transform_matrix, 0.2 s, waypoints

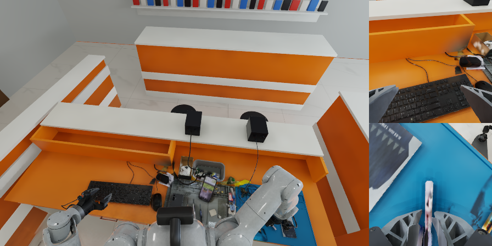R 142 -540 17, -9 -5 -99, -50 87 0, 19. L 255 408 252, 75 -31 -58, -38 -93 1, 79. Camera -102 -41 1229, 65 0 -76, -2 -100 -2
right matrix: -0.864 -0.495 -0.093 0.142 -0.493 0.869 -0.052 -0.540 0.107 0.001 -0.994 0.017; gripper: 0.019
left matrix: 0.537 -0.378 0.754 0.255 -0.212 -0.926 -0.313 0.408 0.816 0.009 -0.577 0.252; gripper: 0.079

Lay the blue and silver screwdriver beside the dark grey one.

right matrix: -0.864 -0.495 -0.094 0.142 -0.492 0.869 -0.053 -0.540 0.108 0.001 -0.994 0.015; gripper: 0.018
